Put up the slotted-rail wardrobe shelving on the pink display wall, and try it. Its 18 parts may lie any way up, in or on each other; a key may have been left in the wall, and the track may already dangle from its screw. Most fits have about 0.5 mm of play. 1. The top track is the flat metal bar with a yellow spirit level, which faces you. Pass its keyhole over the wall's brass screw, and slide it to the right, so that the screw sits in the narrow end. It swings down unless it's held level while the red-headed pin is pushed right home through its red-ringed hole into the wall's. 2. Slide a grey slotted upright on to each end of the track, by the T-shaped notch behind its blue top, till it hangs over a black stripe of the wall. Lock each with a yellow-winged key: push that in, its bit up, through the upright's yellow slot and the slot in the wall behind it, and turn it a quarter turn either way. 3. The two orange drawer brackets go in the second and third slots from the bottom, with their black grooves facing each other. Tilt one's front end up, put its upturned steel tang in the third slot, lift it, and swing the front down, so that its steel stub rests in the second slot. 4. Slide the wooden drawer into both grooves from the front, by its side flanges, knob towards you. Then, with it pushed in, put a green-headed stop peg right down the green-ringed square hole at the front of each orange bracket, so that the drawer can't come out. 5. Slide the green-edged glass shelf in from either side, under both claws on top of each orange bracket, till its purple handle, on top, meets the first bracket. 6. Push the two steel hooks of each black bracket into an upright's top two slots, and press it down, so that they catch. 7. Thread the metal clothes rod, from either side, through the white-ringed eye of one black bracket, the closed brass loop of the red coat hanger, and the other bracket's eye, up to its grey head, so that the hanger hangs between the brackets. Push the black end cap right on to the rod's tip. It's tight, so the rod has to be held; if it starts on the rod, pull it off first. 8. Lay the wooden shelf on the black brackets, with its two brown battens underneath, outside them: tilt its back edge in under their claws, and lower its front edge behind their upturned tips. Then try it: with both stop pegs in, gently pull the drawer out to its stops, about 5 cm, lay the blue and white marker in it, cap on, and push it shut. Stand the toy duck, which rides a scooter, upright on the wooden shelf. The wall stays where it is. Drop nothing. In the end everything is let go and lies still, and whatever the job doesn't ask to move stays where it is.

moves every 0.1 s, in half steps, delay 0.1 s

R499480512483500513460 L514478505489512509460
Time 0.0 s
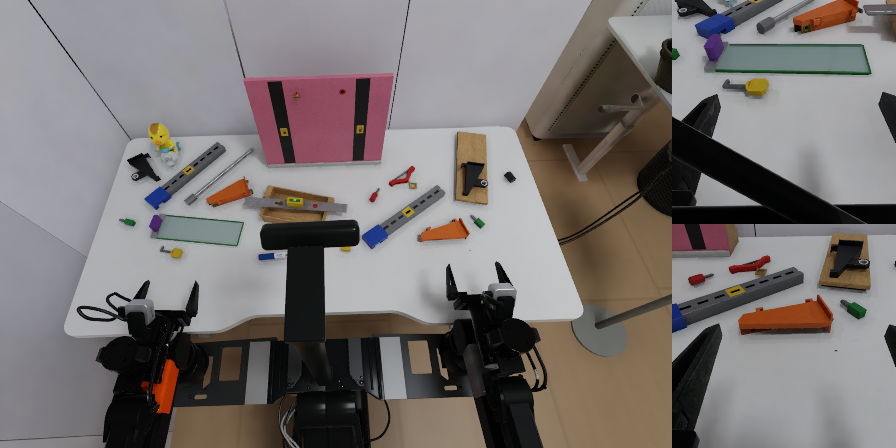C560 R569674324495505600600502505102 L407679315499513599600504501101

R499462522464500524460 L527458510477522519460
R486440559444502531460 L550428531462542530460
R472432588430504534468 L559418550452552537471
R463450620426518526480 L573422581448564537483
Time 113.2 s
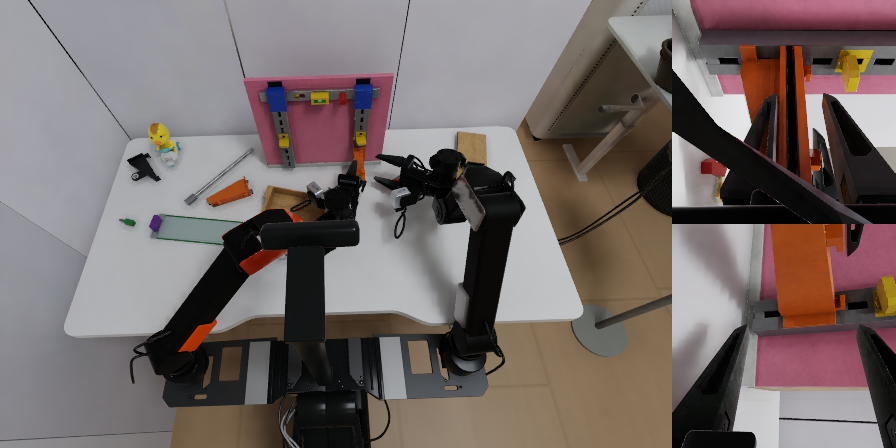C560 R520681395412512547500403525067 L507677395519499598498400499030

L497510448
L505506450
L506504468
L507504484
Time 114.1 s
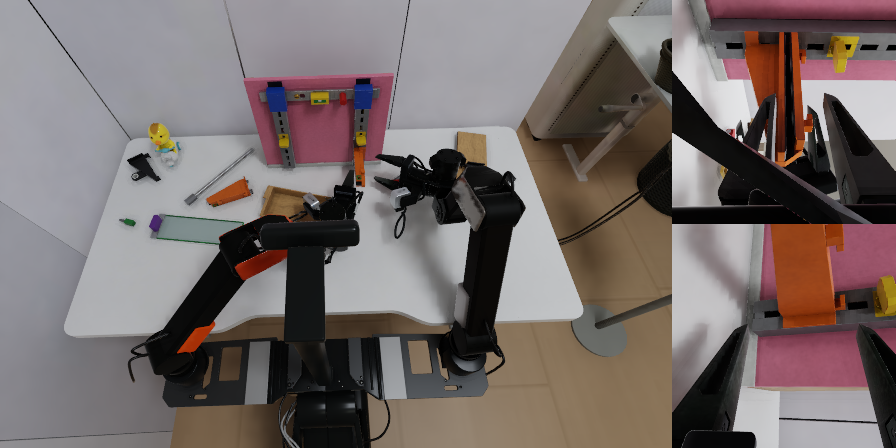C560 R520681395412512547500403525067 L506677387520498598497400499030

L504506496
L502504498
hold
hold
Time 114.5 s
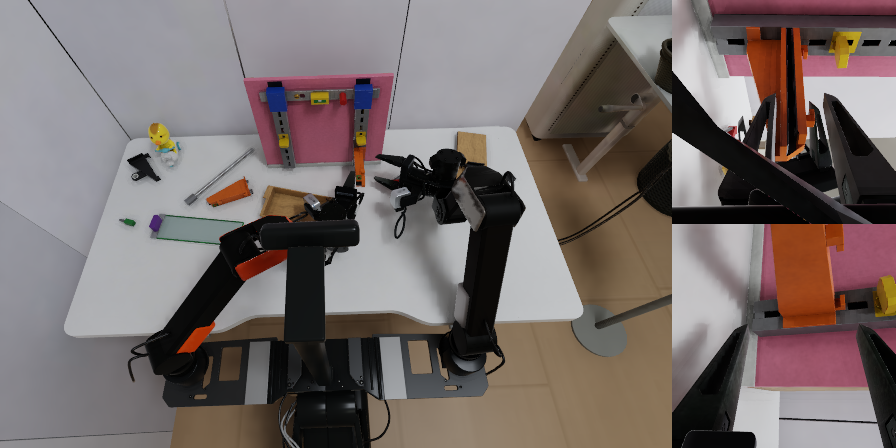C560 R520681395412512547500403525067 L506678386520499598498400499030

R504480504484506507476 L478484505499502520540
R507460508467512516476 L453466509497504542540
R513424511450518527486 L411442507496508562533
R519400509438524532500 L379422507497510574513
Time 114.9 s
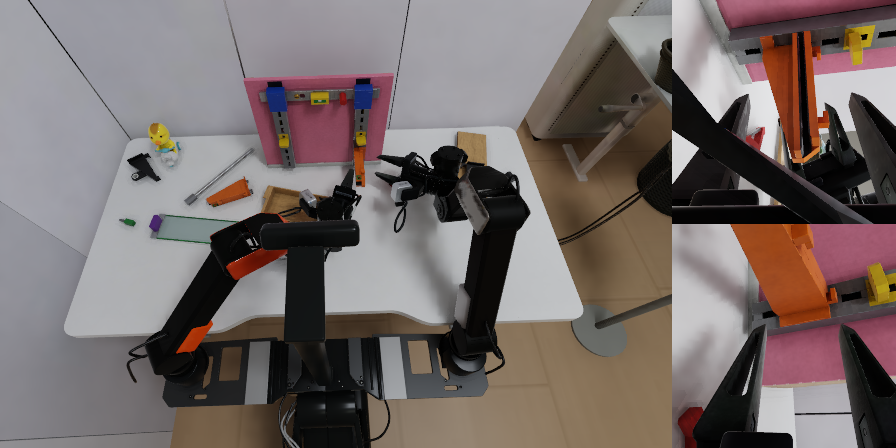C560 R521677396414514549509410542045 L502678386524507597522402502068

R504404500436528536500 L371436516495512580500
R484418493436528538500 L376454526493514578500
R455452483435528540500 L382484535489518579500
R437470478435528542500 L381506539485522579500
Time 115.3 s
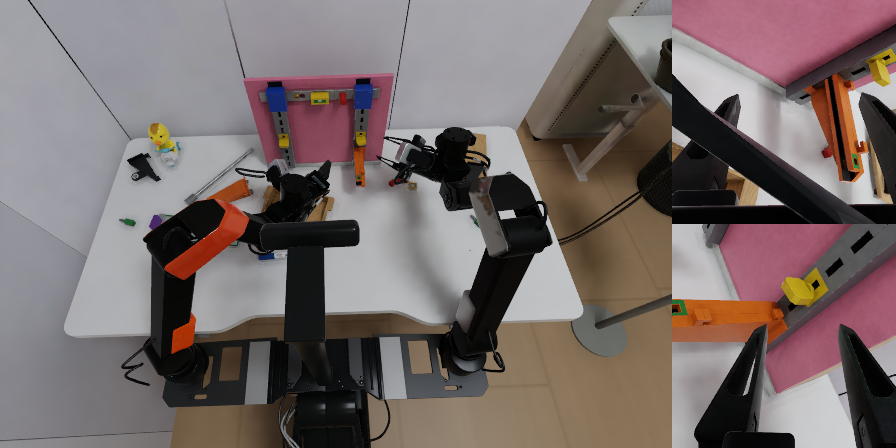C560 R521662396421518559542446573044 L482673388526528592574433499076

R428480469437528546500 L377514539481528577500
R428484465439528546500 L373516538479530573500
R432484458441530550500 L362516528476536569500
R437484454443530553500 L357518517470542564500
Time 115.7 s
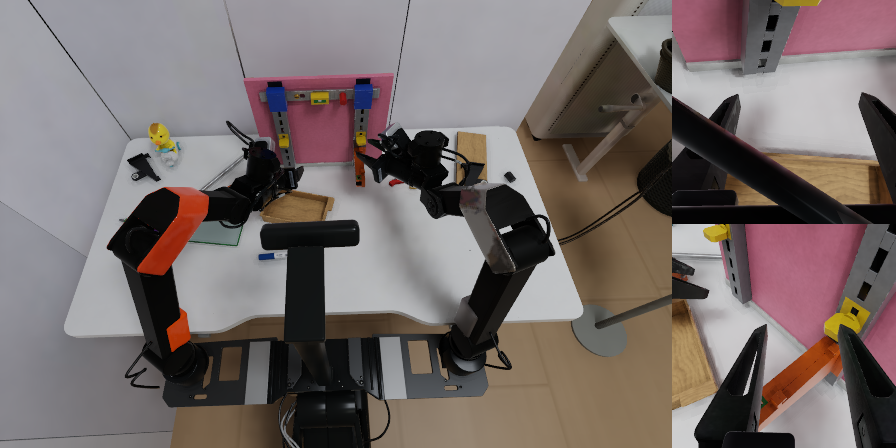C560 R509658391429521567569501572044 L462679393526555579597483480076

R443482448447530555500 L350510497467550554500
R447484445449530555500 L349504483465556544500
R452484441450530557500 L362496469468560528500
R456484439452530559500 L378492462471562514500
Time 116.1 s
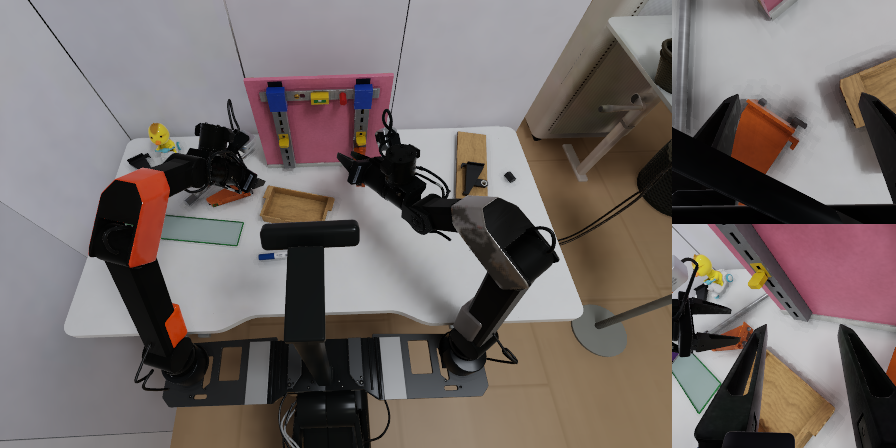C560 R499654383438521576571555543044 L438682389529580552579510439076

R450494439454530561500 L425516483474556500500
R444502438456528563500 L463540510478550493500
R418532437462526562500 L495556524483540491500
R396556437464526560500 L503560522484526493500
